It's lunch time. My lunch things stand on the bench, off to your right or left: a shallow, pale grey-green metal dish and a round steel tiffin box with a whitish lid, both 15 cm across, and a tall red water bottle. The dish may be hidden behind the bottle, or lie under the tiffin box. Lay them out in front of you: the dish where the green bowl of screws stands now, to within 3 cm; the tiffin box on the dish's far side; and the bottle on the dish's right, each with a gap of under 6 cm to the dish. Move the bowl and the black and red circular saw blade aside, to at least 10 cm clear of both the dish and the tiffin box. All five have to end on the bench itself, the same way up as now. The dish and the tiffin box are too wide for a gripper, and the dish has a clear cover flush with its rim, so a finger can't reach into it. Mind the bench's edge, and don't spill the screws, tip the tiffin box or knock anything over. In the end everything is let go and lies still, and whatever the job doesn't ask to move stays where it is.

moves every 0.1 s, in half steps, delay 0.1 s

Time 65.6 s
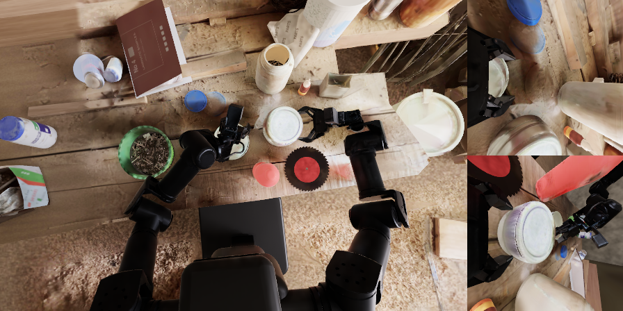C586 R551731294414550496495500600097e595675217 L495734299518580557595500469080e428685213

L498504448
L496506448500504500500
L496502435e463510465
L498506448e468506475
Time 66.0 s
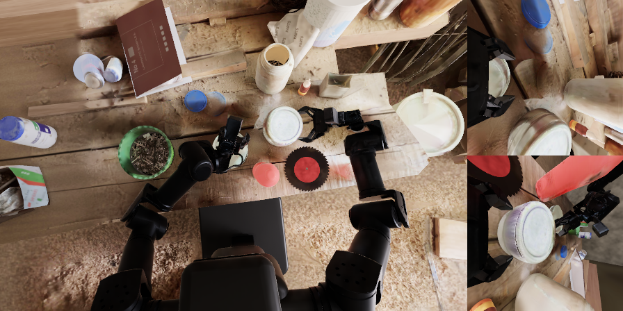C586 R551731294414550496495500600097e595675217 L494734289519580557595500467080e424688207

L498506454500504498500
L496502449
L497504446500504500500
L501504466
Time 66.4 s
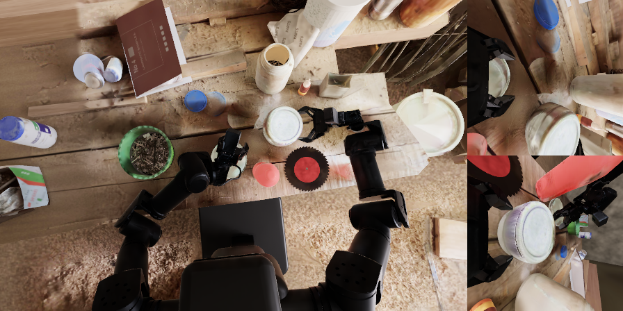C586 R551731294414550496495500600097e595675217 L493734280521579558594500466080e419689201

L498504474
L496504474
L498504472
L500504476
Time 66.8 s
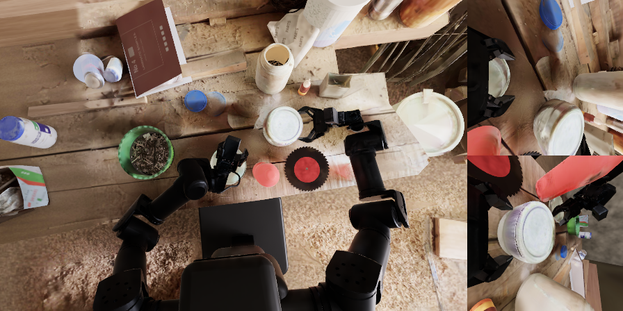C586 R551731294414550496495500600097e595675217 L493734275521579558594501465080e417690198

L500504480498502500500
L500504482
L500504482
L500504480500502500500
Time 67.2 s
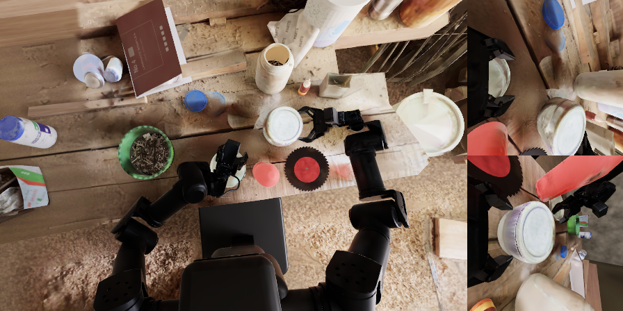C586 R551731294414550496495500600097e595675217 L493734271522579558593500464080e415690195

L500504480
L499506488
L501506494
L500504496
